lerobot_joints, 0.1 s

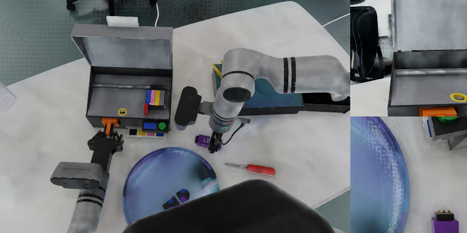R joints 56 84 -146 -86 73 72 4, 298 -173 18, -2 1 -100, 84 -55 -2, 28. L joints 9 -120 127 78 140 -12 -153, 416 88 57, 89 -37 -28, -38 -92 0, 10. Camera 101 10 725, 40 -14 -91, -34 -94 0
{"right_j1.pos": 55.8, "right_j2.pos": 83.7, "right_j3.pos": -146.1, "right_j4.pos": -86.3, "right_j5.pos": 73.0, "right_j6.pos": 71.7, "right_j7.pos": 3.8, "right_grip.pos": 43, "left_j1.pos": 8.8, "left_j2.pos": -119.8, "left_j3.pos": 127.0, "left_j4.pos": 77.8, "left_j5.pos": 140.2, "left_j6.pos": -11.6, "left_j7.pos": -152.8, "left_grip.pos": 15}

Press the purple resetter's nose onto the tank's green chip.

{"right_j1.pos": 55.8, "right_j2.pos": 83.7, "right_j3.pos": -146.1, "right_j4.pos": -86.3, "right_j5.pos": 73.0, "right_j6.pos": 71.7, "right_j7.pos": 3.8, "right_grip.pos": 23, "left_j1.pos": 7.9, "left_j2.pos": -120.4, "left_j3.pos": 126.3, "left_j4.pos": 77.3, "left_j5.pos": 140.1, "left_j6.pos": -11.2, "left_j7.pos": -152.7, "left_grip.pos": 0}
